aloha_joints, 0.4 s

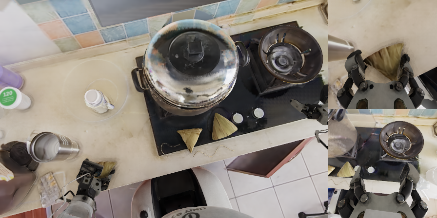R joints -118 -59 148 -129 -27 -19 64, 332 -476 209, 82 7 -57, 9 -100 0, 104. L joints -48 42 90 -127 71 -1 -21, 280 275 14, 68 -26 -69, -53 -82 -20, 98. Camera 248 24 863, 23 -6 -97, -24 -97 0
[-0.829, 0.734, 1.563, -2.210, 1.244, -0.009, -0.373, 0.82, -2.059, -1.038, 2.575, -2.246, -0.478, -0.327, 1.108, 0.86]

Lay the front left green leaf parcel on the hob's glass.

[-0.782, 0.717, 1.503, -2.269, 1.215, -0.009, -0.413, 0.61, -2.059, -1.038, 2.575, -2.246, -0.478, -0.327, 1.108, 0.87]
